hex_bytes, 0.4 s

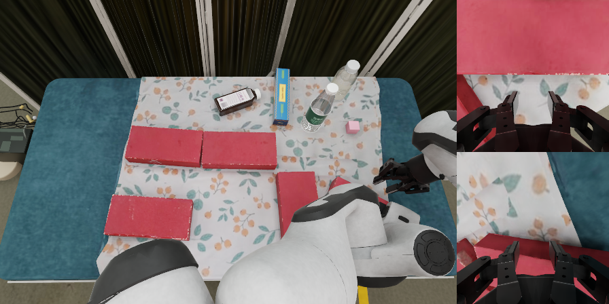R 469 775 216, -34 94 -8, 83 26 -49, 40. L 370 778 64, 12 98 14, 86 -3 -50, 40. Camera 852, 1 93 38, 100 -1 0

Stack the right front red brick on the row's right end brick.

7858349088008008008748677ED93D7EF800808892
